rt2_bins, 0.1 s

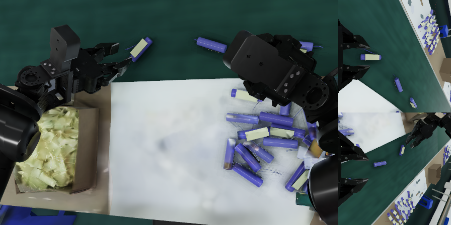R 432 -142 138, 50 51 -70, 81 -56 17, 42. L 464 151 57, 49 -48 -73, -70 -71 0, 40. Camera 296 -177 708, 6 31 -95, 2 -95 -31

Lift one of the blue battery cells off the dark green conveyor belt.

0 128 128 128 128 128 128 155 132 125 122 128 128 128 177
